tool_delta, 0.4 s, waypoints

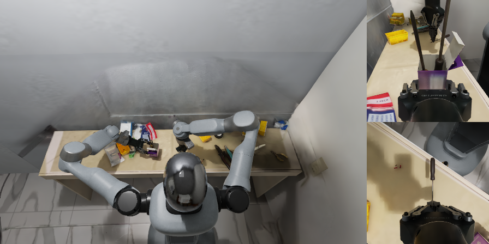R 24 1260 562, 4 100 -6, -82 0 -58, 2. L -181 1270 599, 84 53 -10, -12 0 -99, 58. Camera 1324, 2 84 55, 100 -2 0

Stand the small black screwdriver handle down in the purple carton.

R460535432485455483498 L500500500500500500490
